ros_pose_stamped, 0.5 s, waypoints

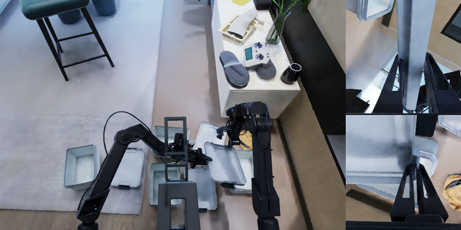R 337 -297 227, -32 12 -94, 95 1 -32, 4. L 231 -165 294, -12 -93 -34, 31 -36 88, 19. Camera -119 7 1291, 53 0 -85, -3 -100 -2
right_pose: {position: {x: 0.3369, y: -0.2970, z: 0.2274}, orientation: {x: -0.699, y: -0.694, z: 0.072, w: 0.157}}
right_gripper: {position: 0.0042}
left_pose: {position: {x: 0.2306, y: -0.1647, z: 0.2938}, orientation: {x: 0.813, y: 0.097, z: -0.138, w: 0.557}}
left_gripper: {position: 0.0192}

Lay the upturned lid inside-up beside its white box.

right_pose: {position: {x: 0.3367, y: -0.2962, z: 0.2277}, orientation: {x: -0.699, y: -0.693, z: 0.076, w: 0.162}}
right_gripper: {position: 0.0000}
left_pose: {position: {x: 0.2309, y: -0.1648, z: 0.2942}, orientation: {x: 0.813, y: 0.096, z: -0.138, w: 0.557}}
left_gripper: {position: 0.0590}
